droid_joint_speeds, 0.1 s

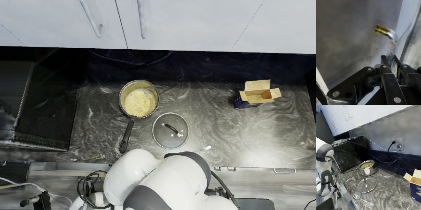R joints 21 71 40 -118 -147 125 72, 247 527 -124, 52 41 -75, -83 1 -56, 12. Camera 338 194 842, 30 0 -95, 0 -100 0

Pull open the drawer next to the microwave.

[0.32, 0.06, 0.08, -0.12, 0.16, -0.30, 0.20, 1.00]
